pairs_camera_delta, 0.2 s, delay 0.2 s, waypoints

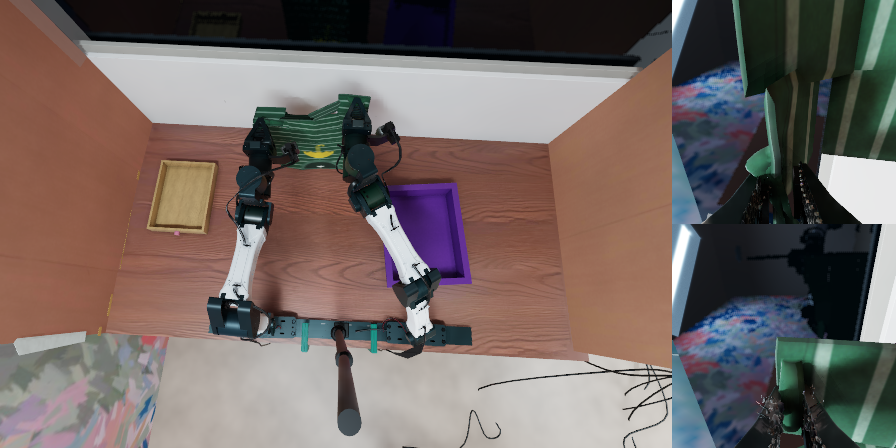R 51 -294 774, 4 -99 12, -2 12 99, 11. L -191 -258 815, 1 -99 11, 2 11 99, 12. Camera 1164, 0 -26 -97

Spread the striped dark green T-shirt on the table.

R: position x=-6 y=-54 z=+39 rotation rx=+7.3 ry=+1.9 rz=-3.2 grip=-11 | L: position x=-5 y=-46 z=+39 rotation rx=+5.0 ry=-0.3 rz=+0.1 grip=-12
